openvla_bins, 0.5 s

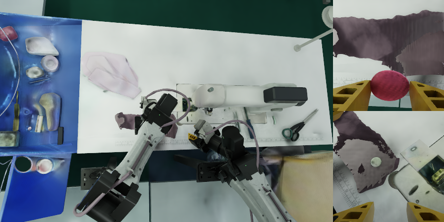R 109 81 894, -70 -36 62, 60 -77 23, 33. L -77 62 860, -22 14 97, 98 0 22, 38. Camera 936, 21 -12 -97

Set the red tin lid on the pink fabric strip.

128 128 128 128 128 128 89 140 118 159 129 129 127 85
